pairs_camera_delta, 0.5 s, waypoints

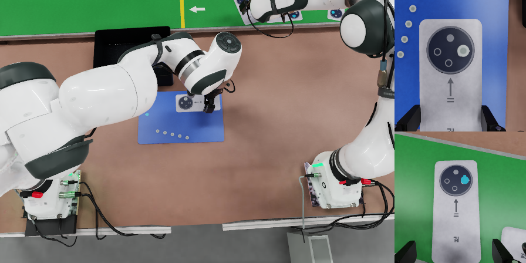R 240 -528 1149, -11 -2 99, 95 -30 10, 90. L 31 -114 1006, -14 32 94, -5 -95 32, 73. Camera 1029, 0 -31 -95

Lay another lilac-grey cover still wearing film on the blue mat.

R: position x=+1 y=+2 z=-3 rotation rx=-0.1 ry=+0.0 rz=+0.0 | L: position x=-6 y=+0 z=-4 rotation rx=+0.4 ry=-0.4 rz=+0.0 grip=-13
